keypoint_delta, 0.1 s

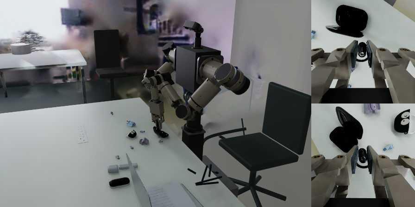R -2 767 1781, -12 85 -51, -98 0 22, 15. L 21 752 1637, 11 98 14, 76 1 -65, 15. Camera 854, 0 34 94, 100 0 0

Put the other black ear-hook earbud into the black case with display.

R524509475481501503510501498 L512501534491500501519500486
